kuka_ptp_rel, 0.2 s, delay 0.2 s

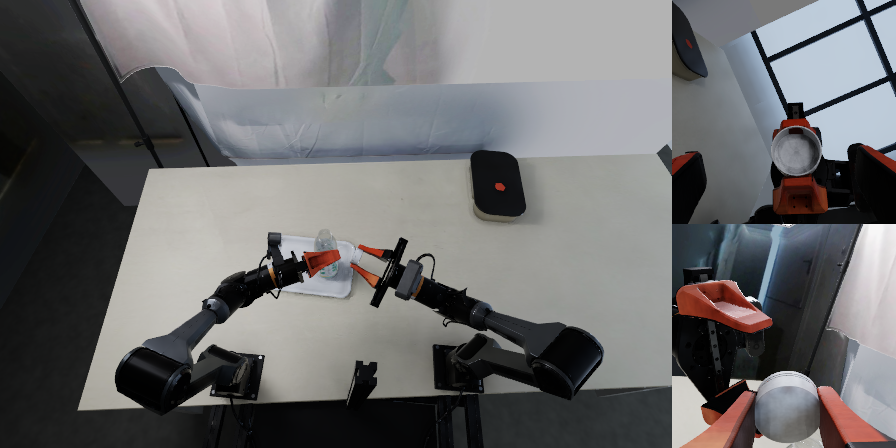R joints 45 68 -16 -30 -62 4, 187 -29 297, 43 89 16, 84 -46 30, 38. L joints -18 69 -25 55 -65 -109, 194 39 292, 31 -95 2, -37 -10 92, 91. Camera -154 34 1020, 51 -1 -86, -3 -100 0

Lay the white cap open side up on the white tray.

R: GRIP(0.0)
L: PTP_REL {A1 0.44, A2 0.08, A3 -0.26, A4 0.80, A5 -0.19, A6 -0.08}
L: GRIP(91.8)
